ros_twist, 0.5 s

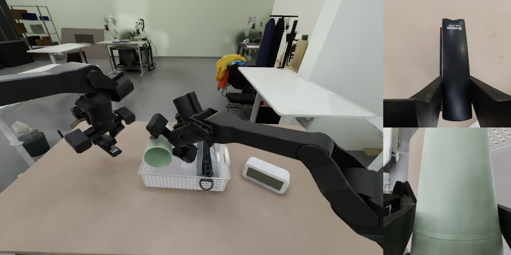R 449 106 121, 40 70 -59, 1 -65 -76, 75. L 450 281 137, 30 27 -91, 79 -60 9, 24. Camera 33 13 468, 83 -2 -56, -1 -100 1

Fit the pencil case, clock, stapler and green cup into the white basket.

right_twist: {linear: {x: -0.002, y: 0.004, z: -0.024}, angular: {x: -0.04, y: 0.00, z: -0.04}}
right_gripper: {position: 0.054}
left_twist: {linear: {x: 0.015, y: 0.041, z: -0.005}, angular: {x: 0.01, y: 0.13, z: -0.29}}
left_gripper: {position: 0.003}
